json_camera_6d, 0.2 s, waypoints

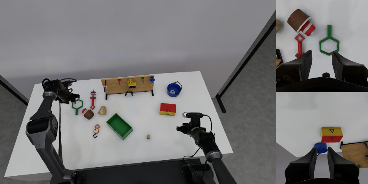R 264 184 876, -4 -3 100, -100 -6 -4, 21. L -420 61 1014, 1 42 91, -99 10 -3, 37. Camera 1042, -2 -56 -83
{"right": {"position": [0.264, 0.184, 0.876], "rotation": [-0.057, 0.998, 0.027, -0.998, -0.056, -0.037], "gripper": 0.021}, "left": {"position": [-0.420, 0.061, 1.014], "rotation": [0.108, 0.900, -0.421, -0.994, 0.103, -0.034], "gripper": 0.037}}

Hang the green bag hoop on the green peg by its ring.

{"right": {"position": [0.266, 0.191, 0.875], "rotation": [-0.060, 0.998, 0.017, -0.997, -0.059, -0.045], "gripper": 0.022}, "left": {"position": [-0.435, 0.091, 1.085], "rotation": [0.110, 0.883, -0.455, -0.994, 0.102, -0.042], "gripper": 0.036}}
